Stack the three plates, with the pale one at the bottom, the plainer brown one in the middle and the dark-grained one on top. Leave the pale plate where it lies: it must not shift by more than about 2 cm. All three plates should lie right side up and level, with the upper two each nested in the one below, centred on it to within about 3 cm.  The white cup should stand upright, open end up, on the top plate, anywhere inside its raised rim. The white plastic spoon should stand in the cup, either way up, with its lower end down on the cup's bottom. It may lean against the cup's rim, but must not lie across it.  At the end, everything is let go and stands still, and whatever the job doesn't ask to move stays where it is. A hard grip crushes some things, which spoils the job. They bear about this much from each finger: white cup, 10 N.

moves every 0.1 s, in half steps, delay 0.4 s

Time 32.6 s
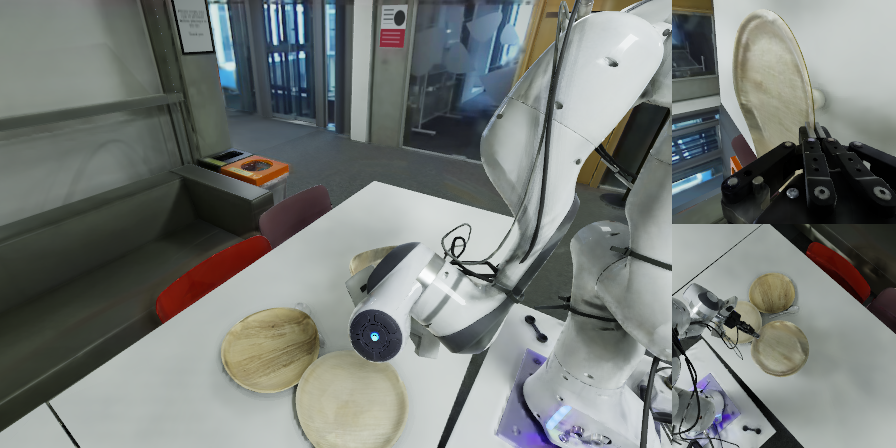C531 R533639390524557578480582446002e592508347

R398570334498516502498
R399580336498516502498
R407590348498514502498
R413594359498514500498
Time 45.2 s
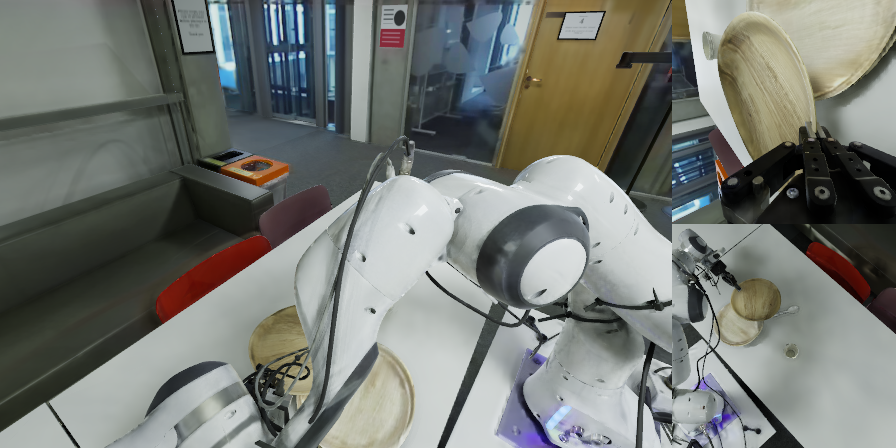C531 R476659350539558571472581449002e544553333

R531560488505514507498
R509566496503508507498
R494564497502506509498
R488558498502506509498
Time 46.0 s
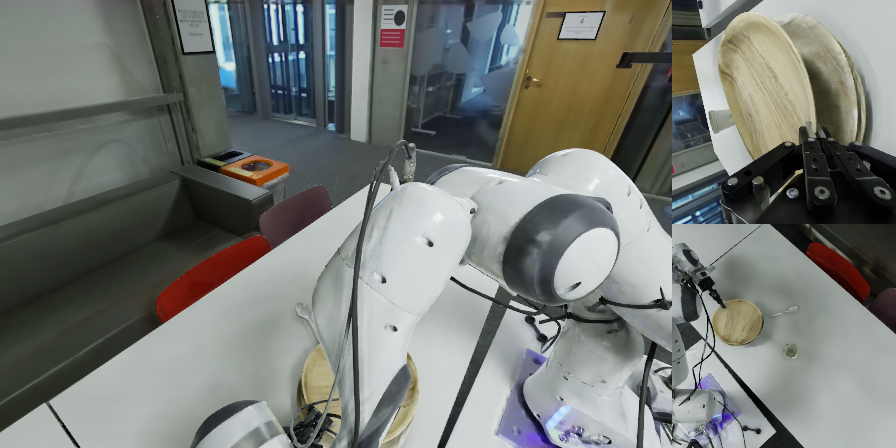C531 R499667337552557564461582459002e546550331

R478522498500504508515
R478522498500504508506
R482520499501502506500
R488516498
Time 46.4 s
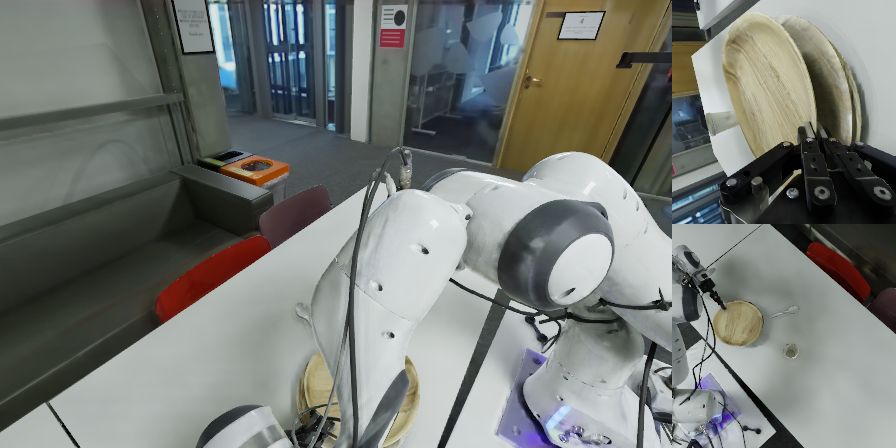C531 R499669337553557564461582459010e545551330

R493510497
R497504495
R499498496
R500496498
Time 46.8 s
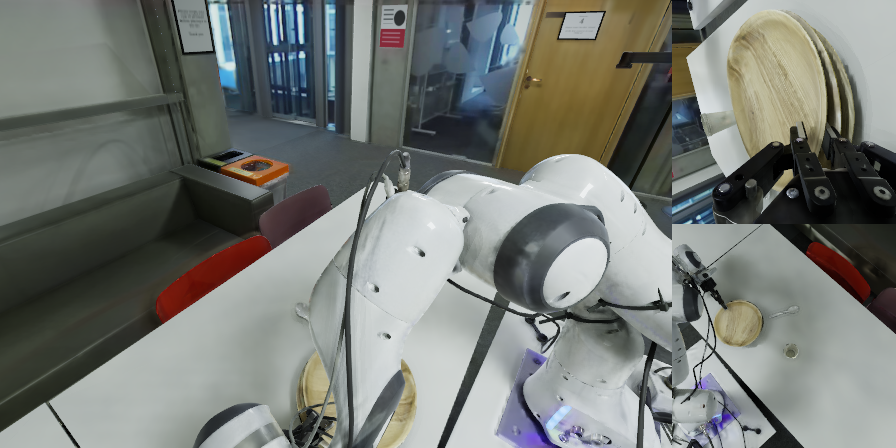C531 R497671338552558563458581460020e545552330

R502496500
R502496502
R504496503
R504496503
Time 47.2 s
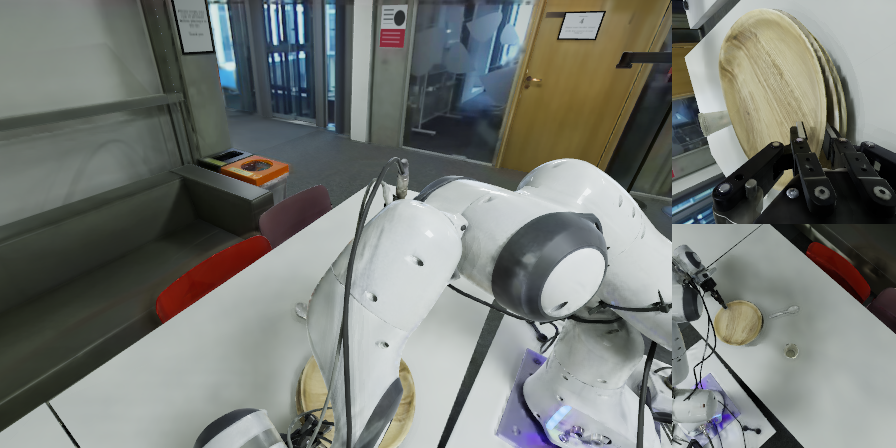C531 R496672337551558563457581460020e544553330

R504496503
R504496503
R504496503
R504496503
R504496503
R504496503
R504496503
R504496503
R489480484
R474464466
R464430475490496500500
R458404486480490498500
R483402546464482495540
R511408602454478493540
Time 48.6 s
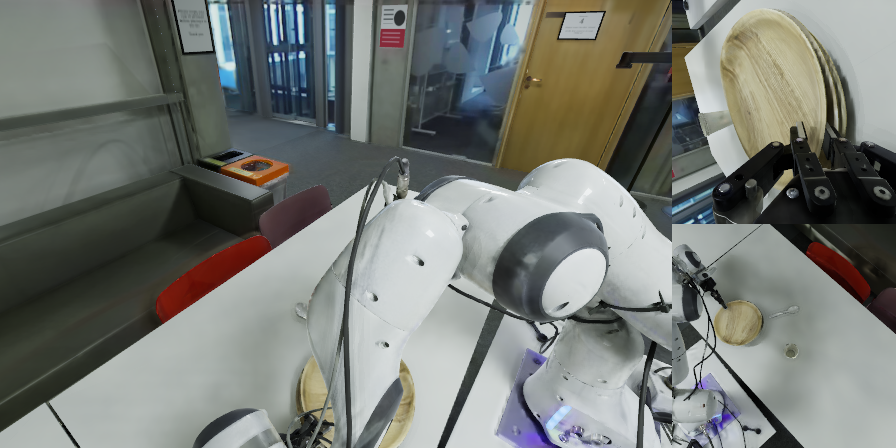C531 R496671337551558563457581460020e545553329

R541436648443476489540
R559458670438472486540
R568478664436470484540
R567488647438468482536
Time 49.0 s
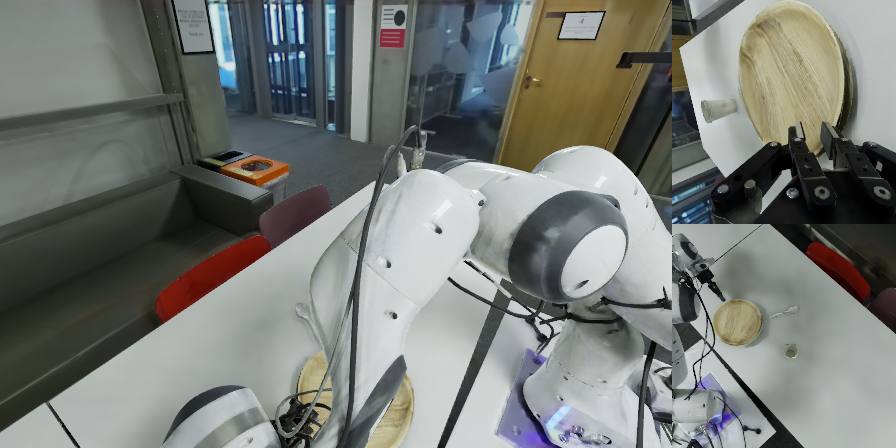C531 R490657339548565559461576448033e549544334

R560496632441468478527
R550500622444466475518
R542504622445466471508
R536508629447466467500
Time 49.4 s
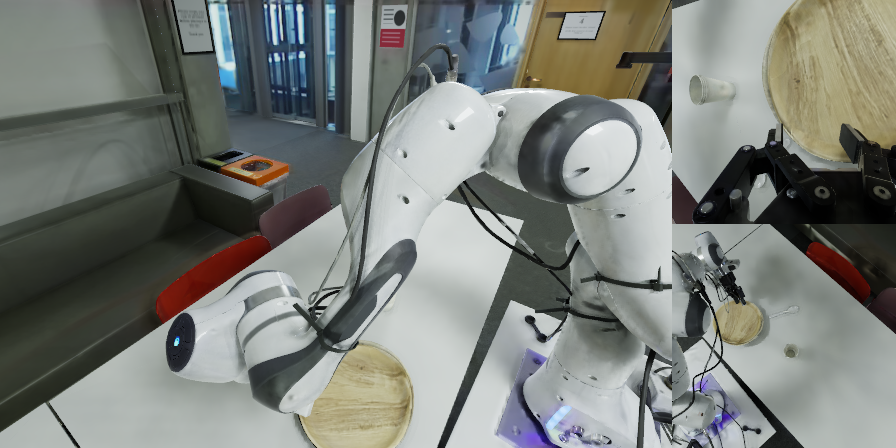C531 R497652367549576542475559423070e559529350

R535512643448466462500
R535514655452466454500
R530526661457468451500
R525538666463470450500
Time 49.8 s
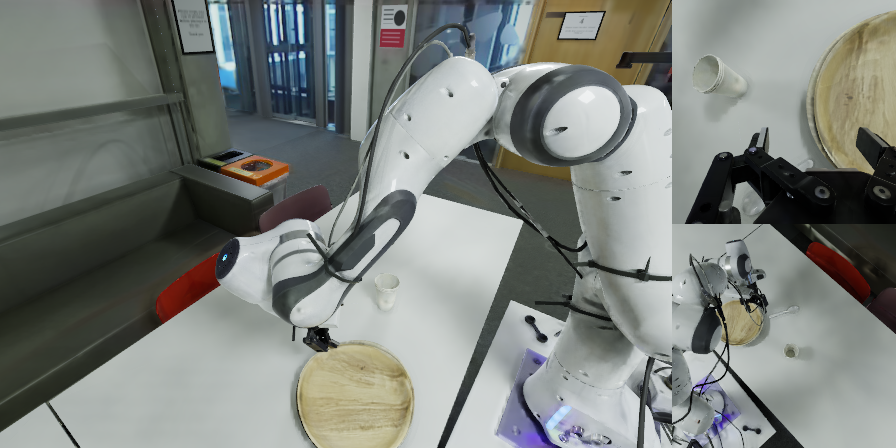C531 R506651389556578529495538407088e564526361

R527560636472472456500
R529578605479476461500
R524580564487482471500
R519572538492486480500
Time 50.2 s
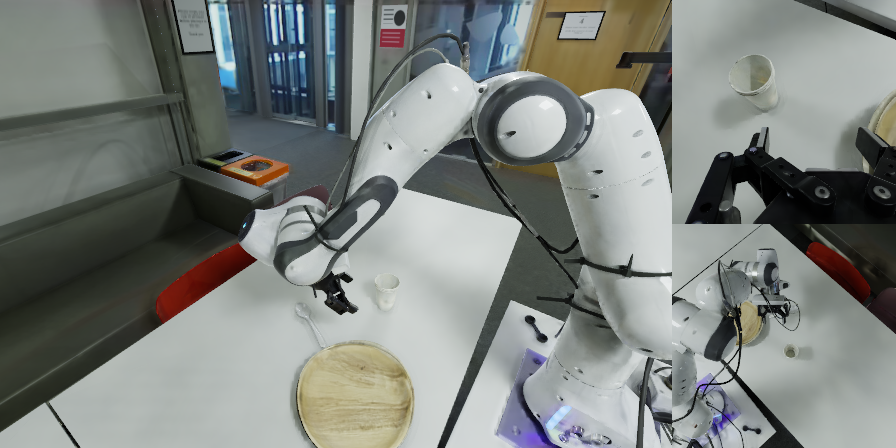C531 R516651413569569521515514402087e561531371

R504544523496490487500
R492522519499492494500
R484506517501492496500
R482502517500494498500
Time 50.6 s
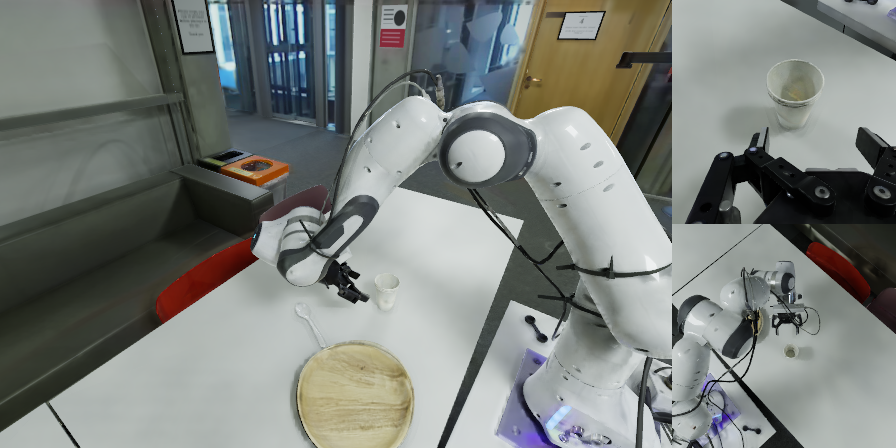C531 R523661424577560520524502403087e556540377

R482502517502494498500
R485502515502494498500
R488504512
R491506504
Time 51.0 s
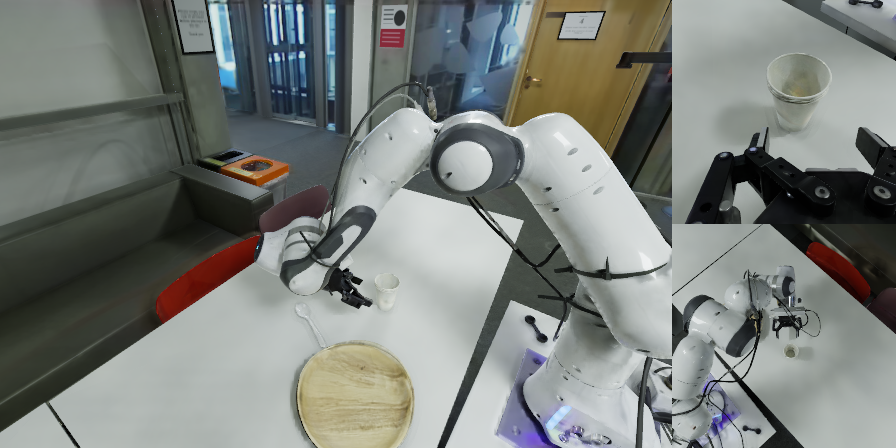C531 R525664425579558520525500403087e554544379

R494506501
R496504497
hold
hold
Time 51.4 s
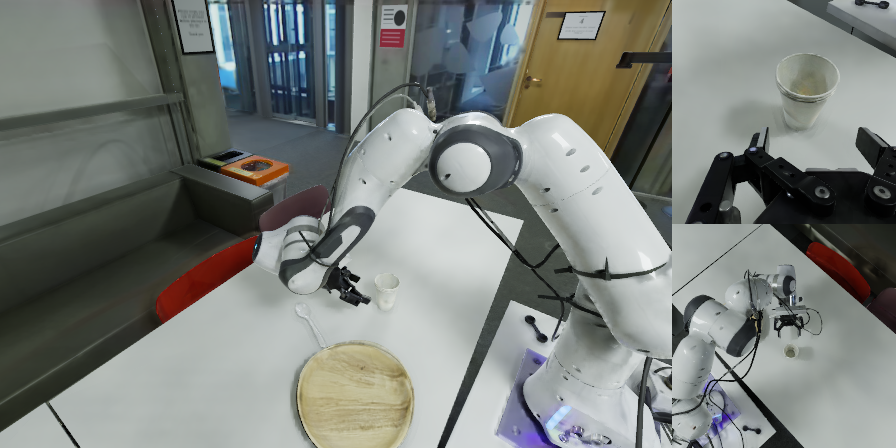C531 R524664427578558522527500404087e554545379

hold
hold
hold
R523514507
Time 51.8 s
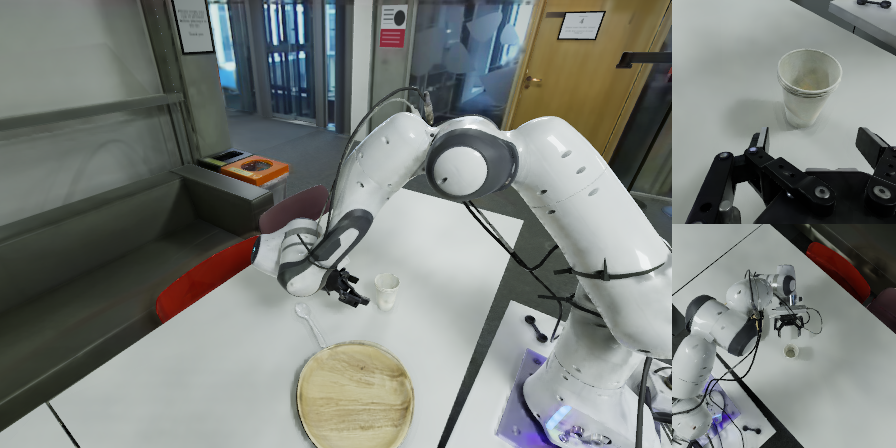C531 R523665427579557523528500404087e553546379

R544528513
R572544520
R589556525
R587552525
R578542519501502506500
R560528514501502506500
R546516507503502507500
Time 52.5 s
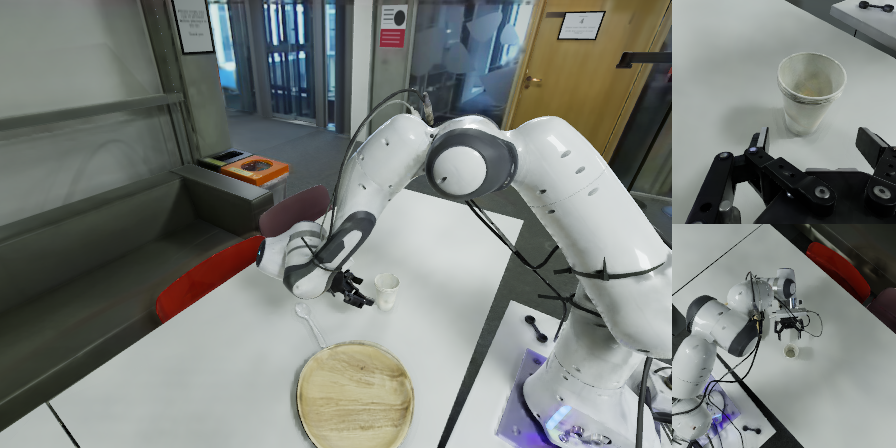C531 R528668428580556523529499404087e553546380

R530508502502502509500
R518502499502502509500
R513500498502502509477
R511498498502502509477
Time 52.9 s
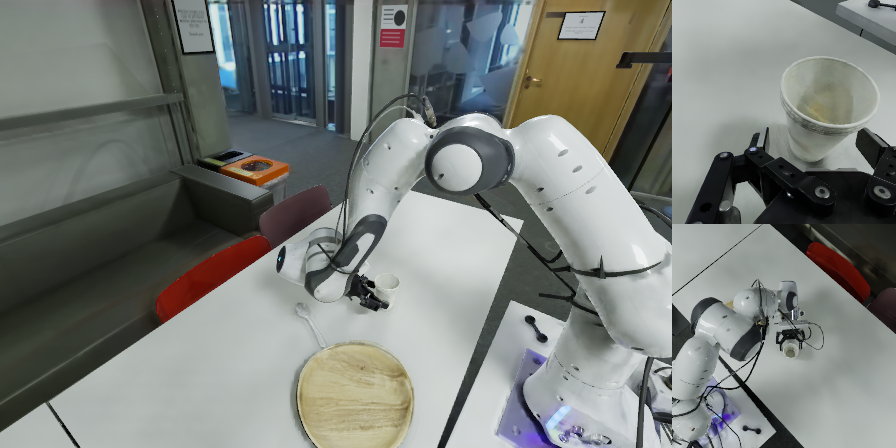C531 R539674432581555522528498404087e555546383

R511500498502502509481
R511502498502502509491
R511500498503502507500
R508498500
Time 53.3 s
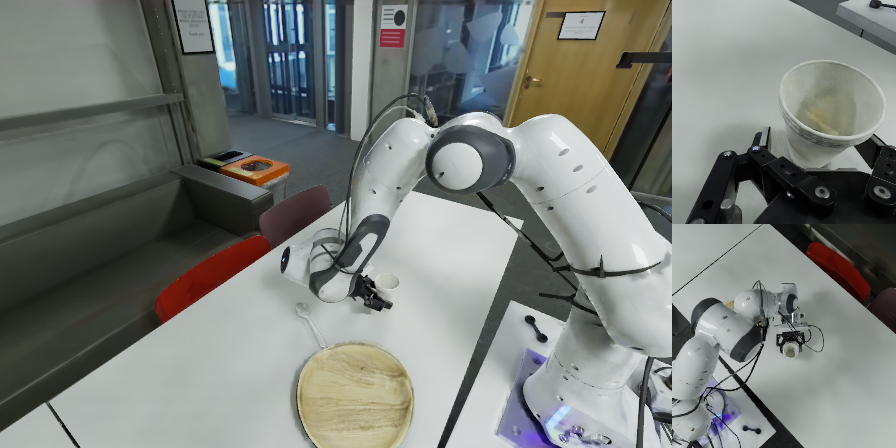C531 R540674432581555522528498404074e556545383

hold
hold
hold
R498504500
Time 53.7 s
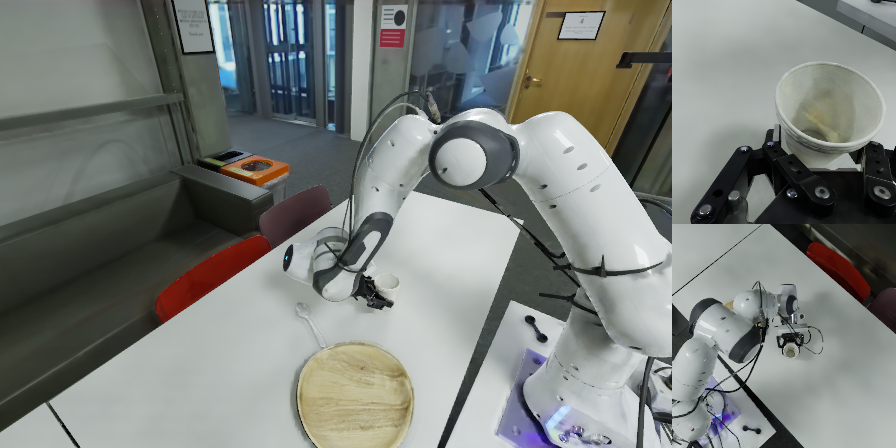C531 R541675432579557522528499404064e557544383

R498504502
R498490502
R496476501
R498456502
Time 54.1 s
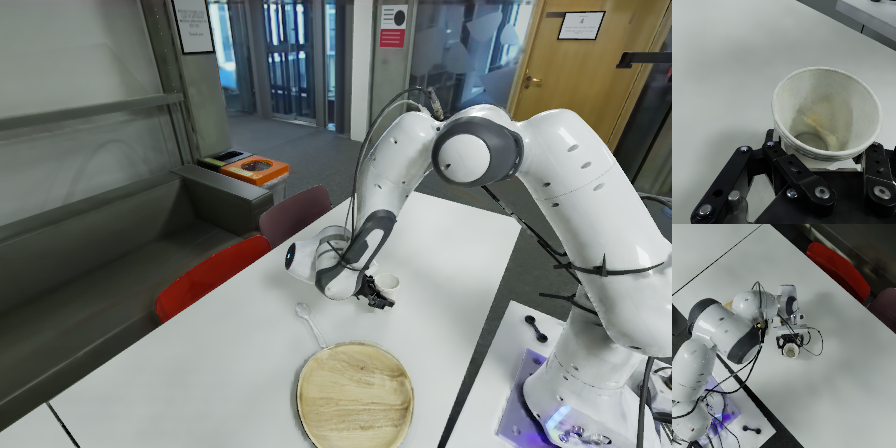C531 R542674432579558522527500404064e558542383

R498438500
R503420496
R505406495
R508406491495498495500
R506410489495498495500
R507436485493498495500
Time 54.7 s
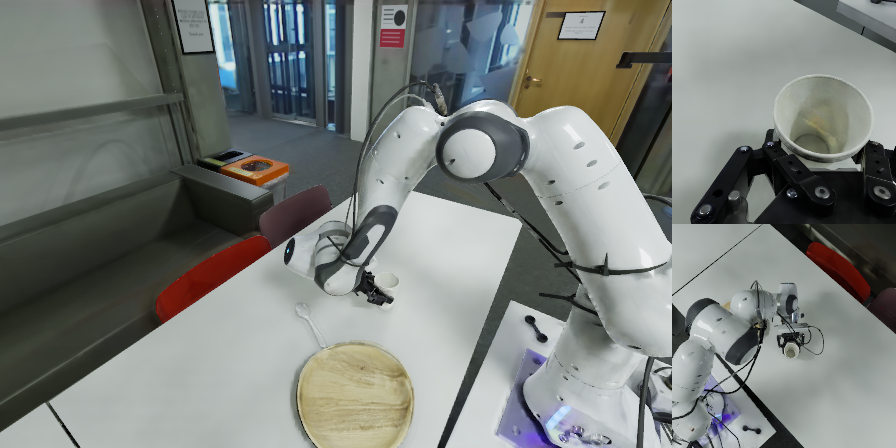C531 R541670433578558523527502404064e559540382

R507460483493500495500
R507480483493500495500
R505490483493500495500
R503492484493500495500
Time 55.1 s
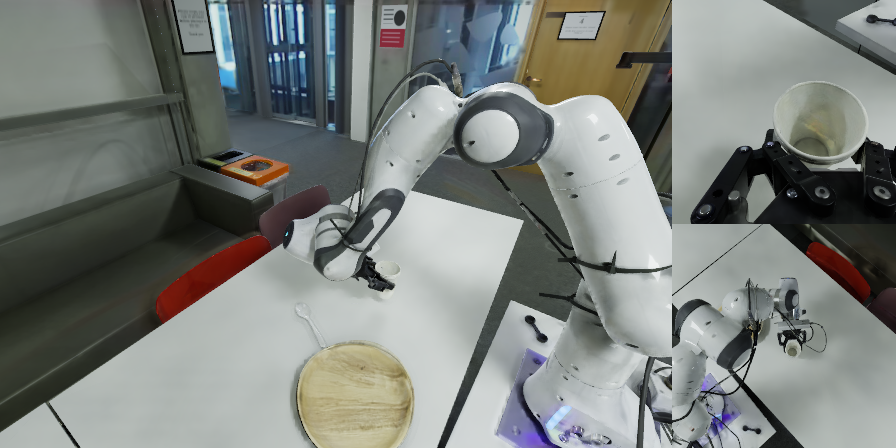C531 R540657434577559525528504404064e563533379

R501492486493500495500
R500490488495502495500
R498492491
R496494497
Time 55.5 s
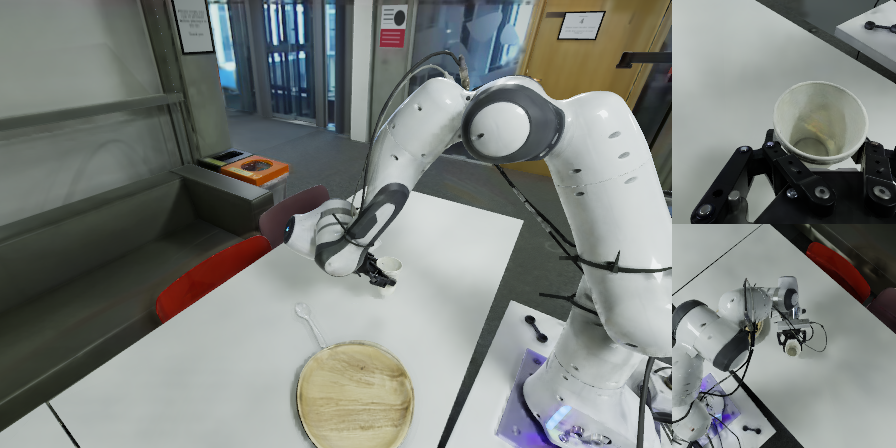C531 R541656434577558525528503404064e565531378

R494496501
R495498503
R496500501
R498502502
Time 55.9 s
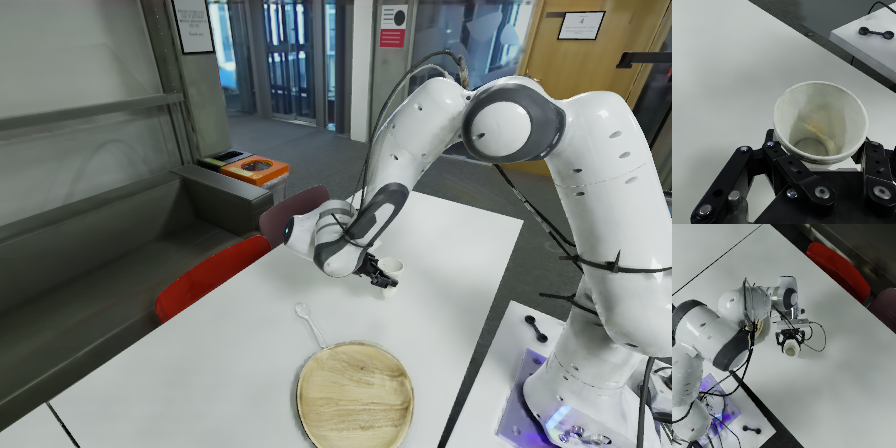C531 R542655432579557523528500404064e565531378

R500504502
R500504502
R500504502
R498480491500504500500
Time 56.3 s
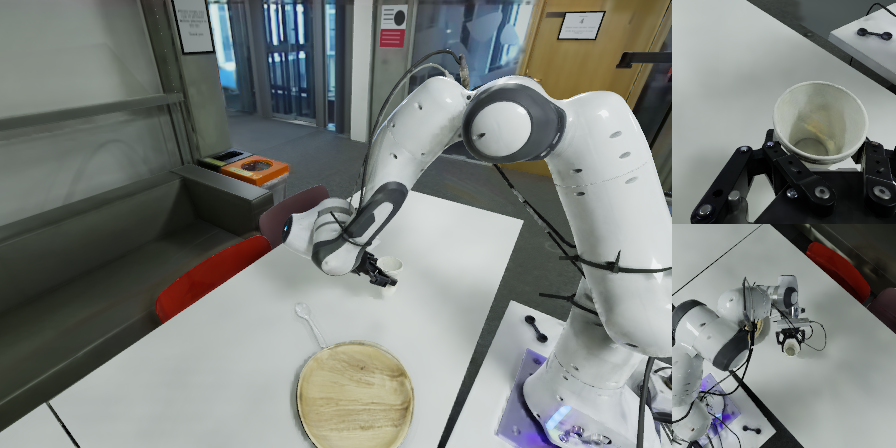C531 R541654432579557523528500404064e565531378

R494458480500508500500
R476438432500526500500
R462424389500542502500
R447434351504562503500
R440450334506574501500
R439472329506582499500
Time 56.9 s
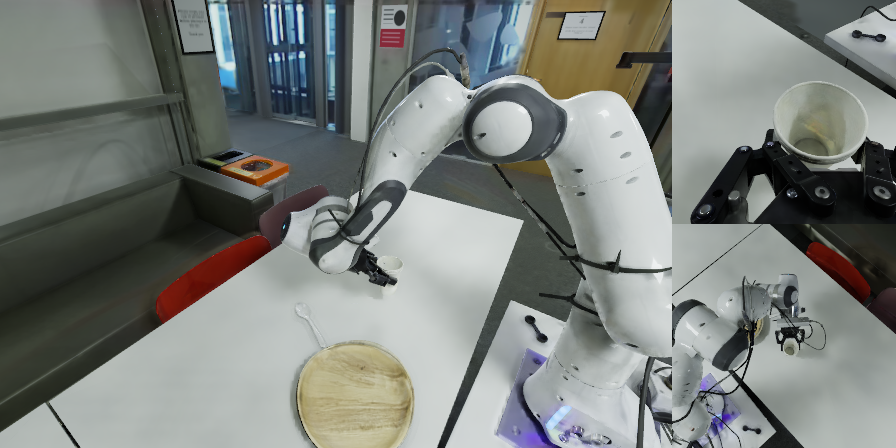C531 R541651429581557518523499403064e565530377

R440488334507588497500
R440502336507592495500
R440510338505592495500
R442518336505590493500
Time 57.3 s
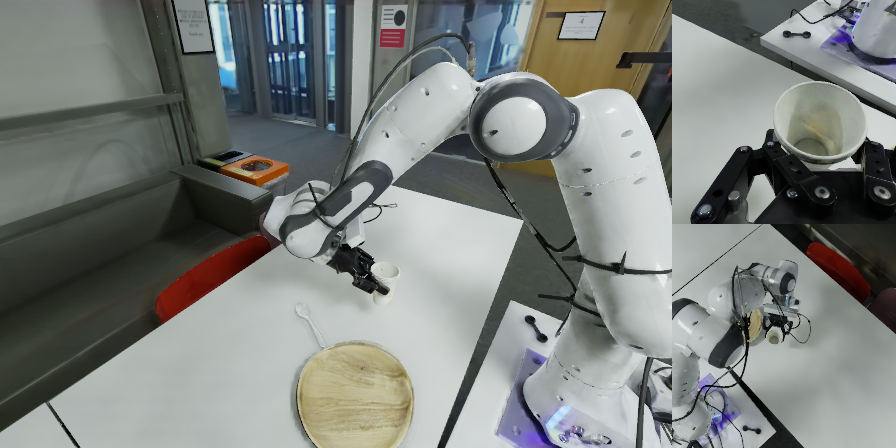C531 R533642406581558493493497400064e564529374

R444528334507588493500
R455558355509578496500
R469578374509568496500
R491594421511550496500
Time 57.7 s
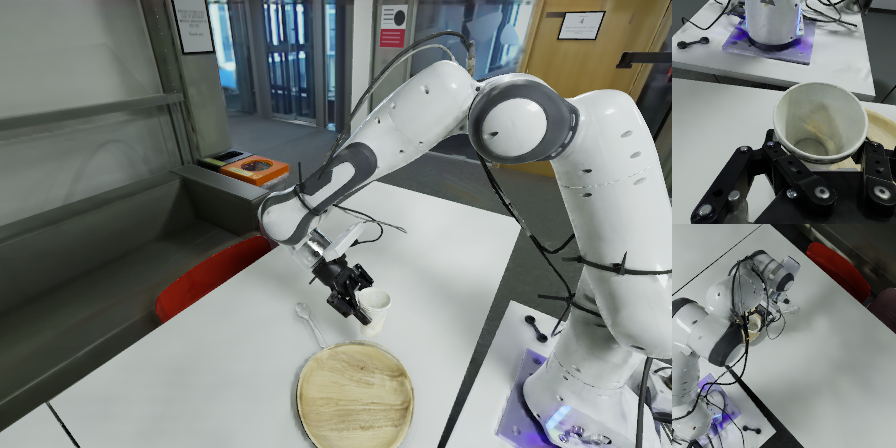C531 R523640378570557456449496414064e564529374

R504602458511534494500
R509594487509520496500
R506584499509514496500
R504568503507510497500
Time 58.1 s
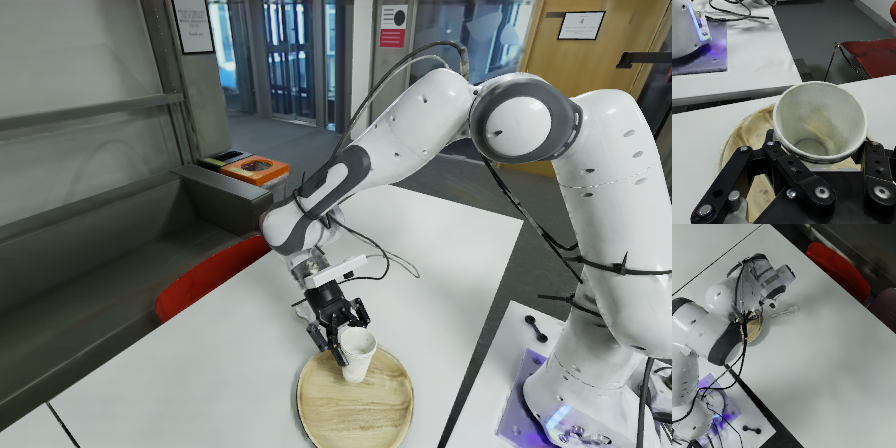C531 R513648356549555433421496439064e563530373

R503554505507508497500
R501536506506506499500
R499524506506504499500
R498516508506504499500
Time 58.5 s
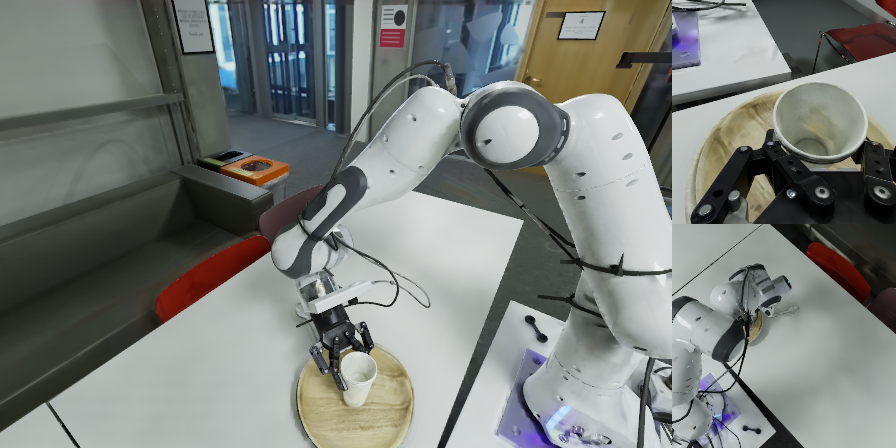C531 R514660352544556430416498446064e561532374

R497514507506504501500
R497514507506504499523
R498516508506504499523
R501514506504504499520
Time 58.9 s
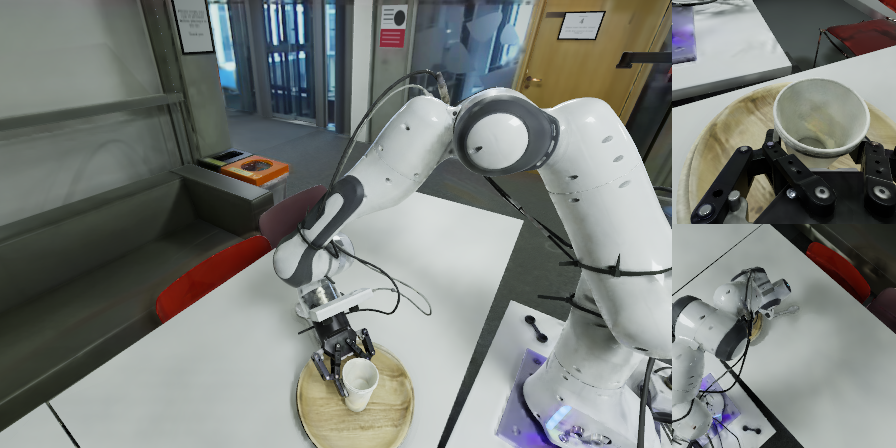C531 R515664351544555429415499447064e559534375

R503510505504504499510
R504506503
R504502501
R506498501
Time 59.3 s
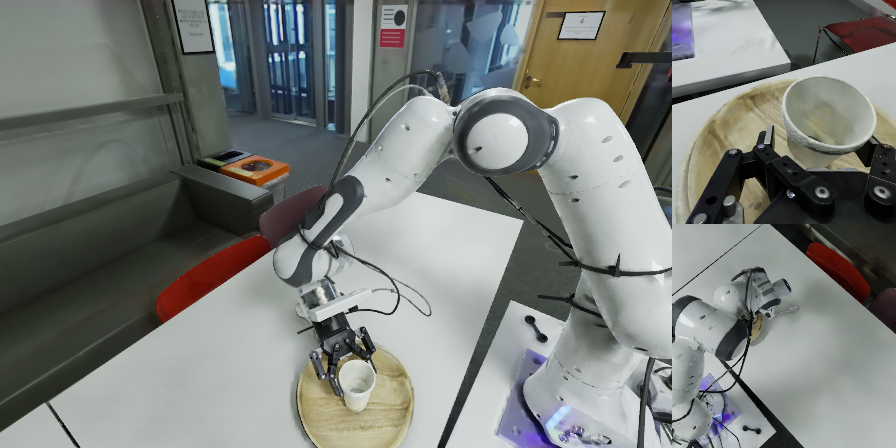C531 R514665352543557430415499447086e559535375

R504498501
R504496501
R502496500
R502496500
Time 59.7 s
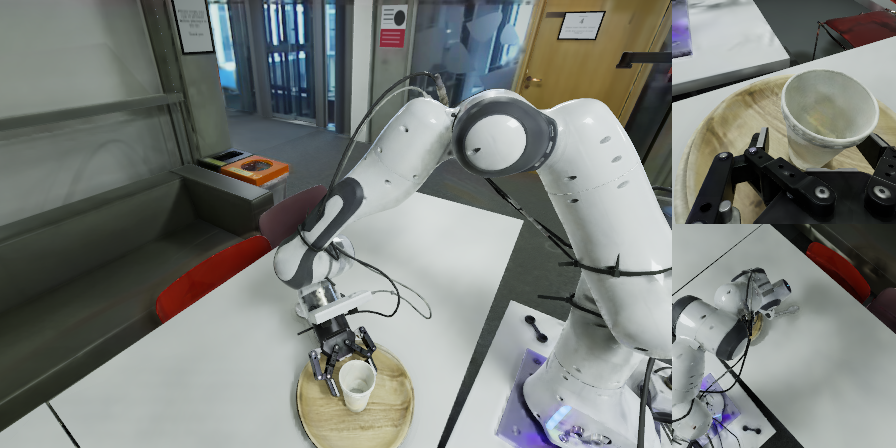C531 R514666352542557430414500449088e559535375

R502496500
R500496498
R500496500
R500496500
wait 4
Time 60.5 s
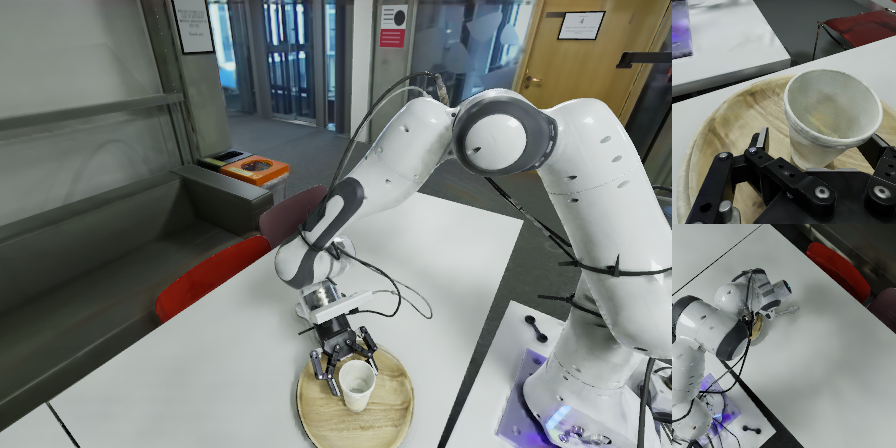C531 R514666352542557430414500449088e559535375

hold
R484490519
R466480540
R435460581509500506500
R412444615518498510500
R411448642541500520460
R419458653557500529460
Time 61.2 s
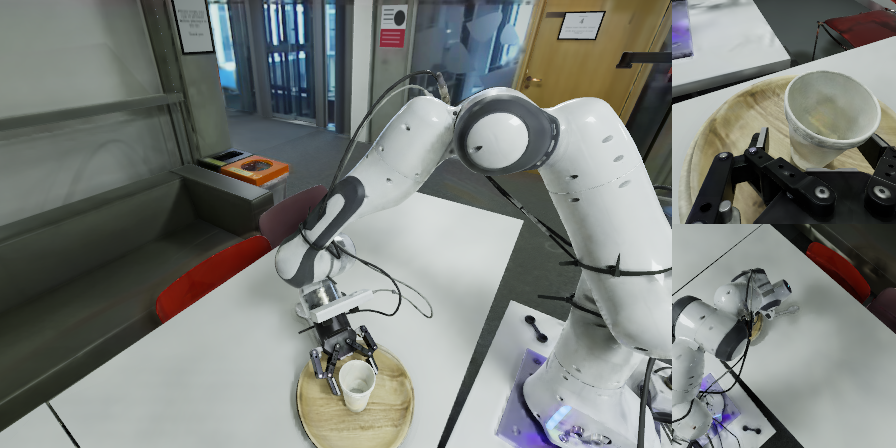C531 R513665354541558430414500449088e560534375

R434474650572502536460
R448484643578502540466
R460492633580502538476
R467496630578502538486
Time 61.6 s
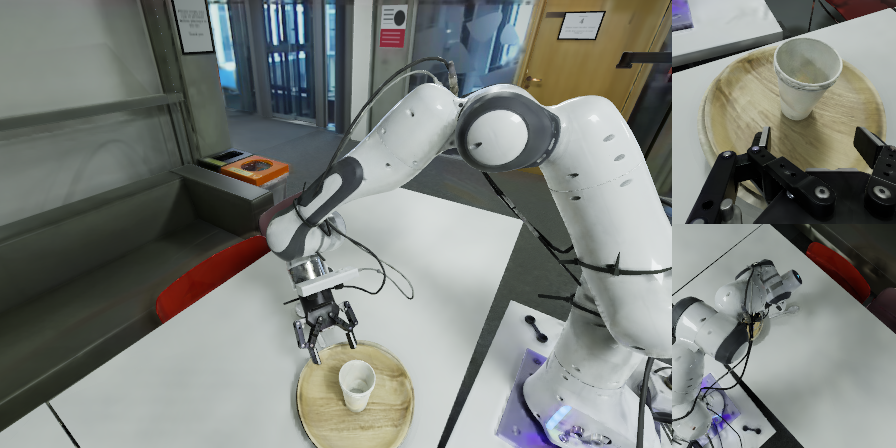C531 R499659373532574440413498451074e563531375

R482522592564502529500
R495546558549500522500
R503560525532500512500
R506564511523500507500
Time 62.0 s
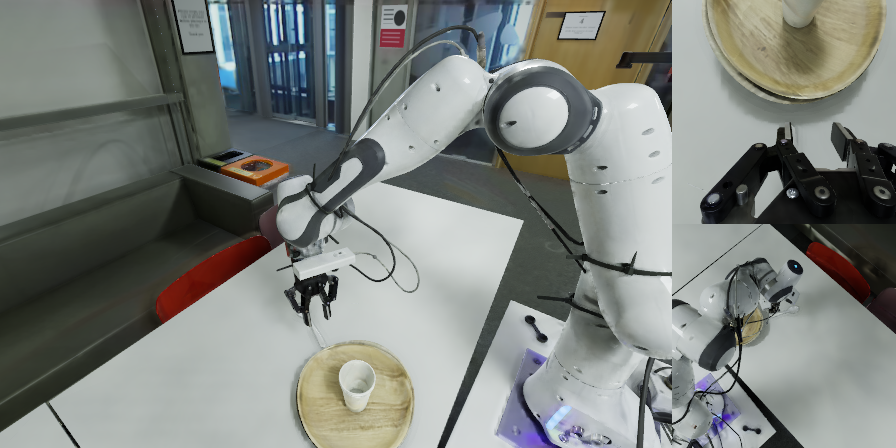C531 R490657394514595471412498452042e568525370

R505546507514498503500
R500532508508498500500
R498518510505498497500
R498512512
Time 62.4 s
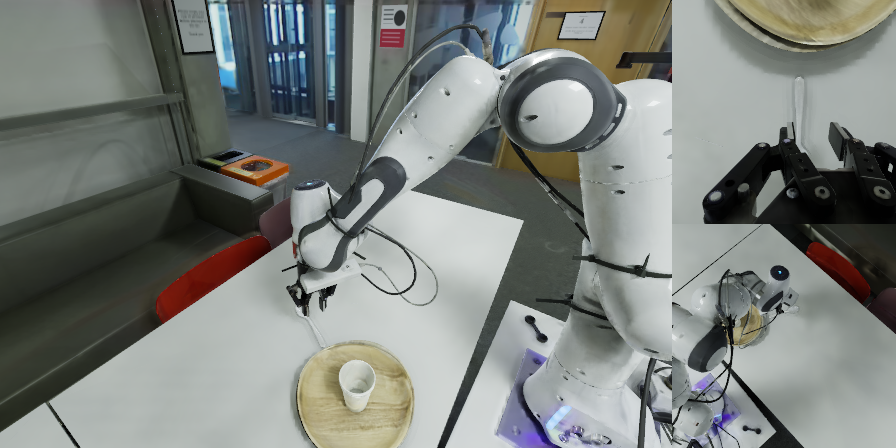C531 R488662403501600495412498453040e570522366

R498512512
R496512509
R495512507
R493510505
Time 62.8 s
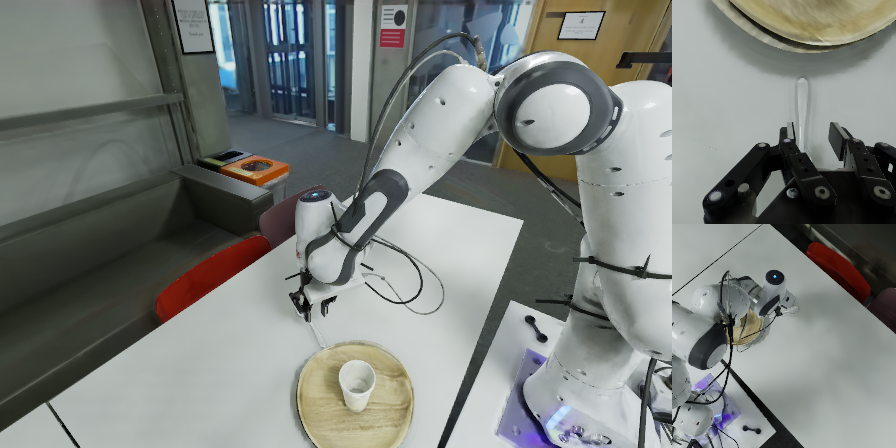C531 R488665403499600498412498453040e568523366

R493506505
R495504503
hold
hold
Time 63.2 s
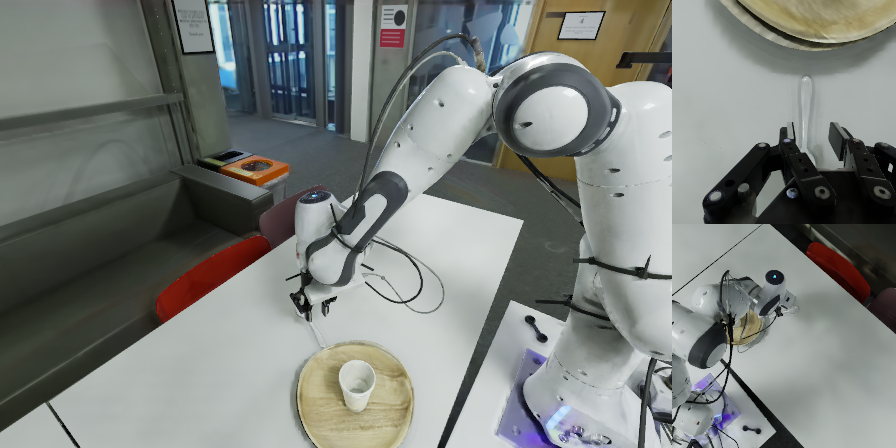C531 R488666404500600500412500453040e568523366

hold
R502496498
R504496499
R504498499
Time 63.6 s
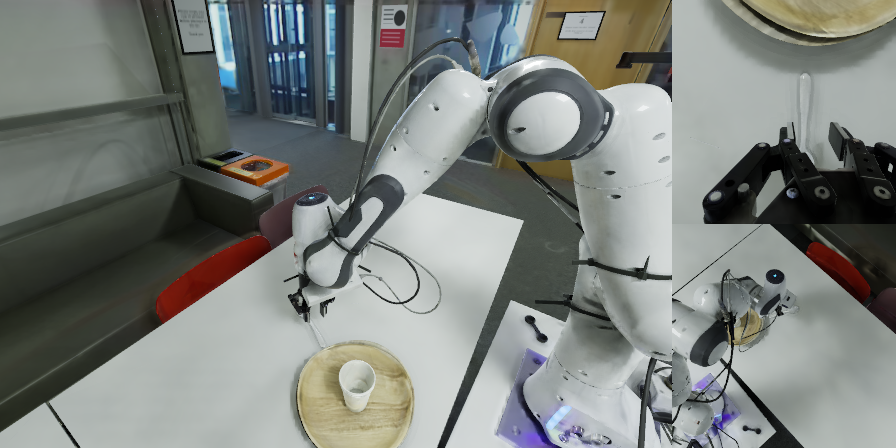C531 R488667404500600500412500452040e566524366

R505498497
R504498499
R502496498
R502496498
R502496498
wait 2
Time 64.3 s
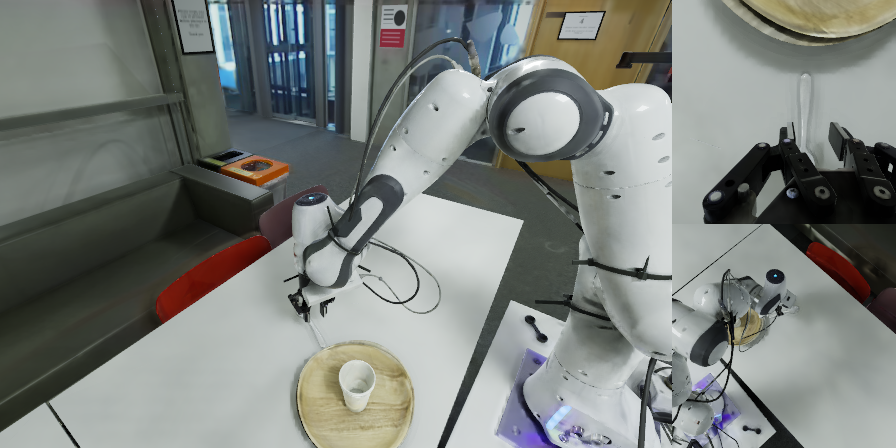C531 R488667404501600500412500452040e566524366

hold
hold
hold
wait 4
R500524500
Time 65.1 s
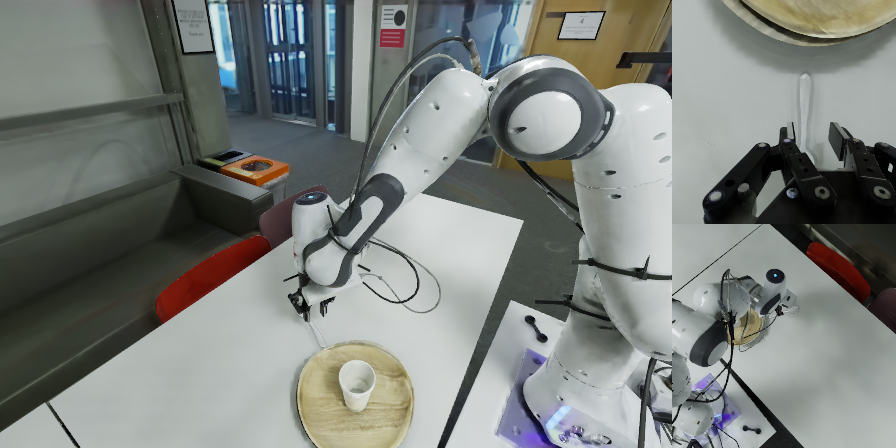C531 R488667404501600500412501452040e566524366

R500546500
R496562501500502502500
R491572502
R485568505
R481558504
R477544504501504506488
R475536505501504506488
R473530503501502506491
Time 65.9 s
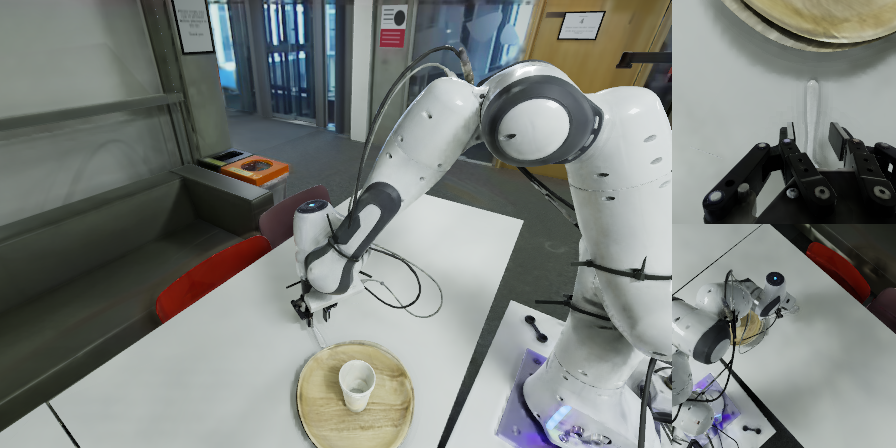C531 R490672404503600500412502452040e564526366

R473526503499502506500
R475526503499502506500
R475526503499502506500
R477526504499502506500
